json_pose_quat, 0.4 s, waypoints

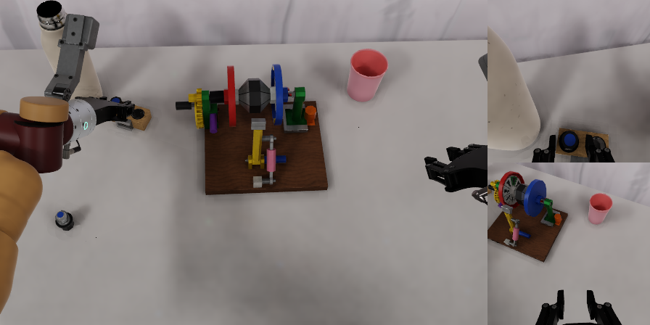R 500 -233 201, 62 26 -74, 38 -92 0, 27. L 735 231 44, 68 -19 -70, -27 -96 0, 37. Camera 172 42 774, 51 -3 -86, -6 -100 0
{"right": {"position": [0.500, -0.233, 0.201], "rotation": [0.071, -0.914, -0.183, -0.354], "gripper": 0.027}, "left": {"position": [0.735, 0.231, 0.044], "rotation": [0.054, 0.915, -0.122, 0.381], "gripper": 0.037}}

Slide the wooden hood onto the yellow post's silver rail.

{"right": {"gripper": 0.028}, "left": {"position": [0.738, 0.232, 0.041], "rotation": [0.052, 0.915, -0.118, 0.382], "gripper": 0.000}}
